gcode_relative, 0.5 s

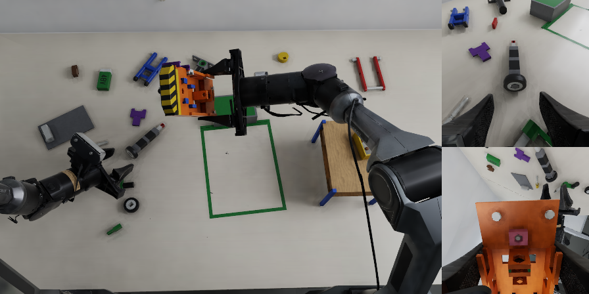R 395 27 215, 10 95 -30, -90 -5 -44, 80. L 333 234 37, 59 -53 -61, -66 -75 0, 58. Camera 3 3 850, 41 -1 -91, -2 -100 0

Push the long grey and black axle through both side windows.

T1 G91 G1 X0.0 Y0.0 Z0.0 A0.0 B0.0 C0.0 S38.5
T2 G91 G1 X11.9 Y-9.0 Z-12.4 A-0.5 B-0.2 C0.0 S54.3
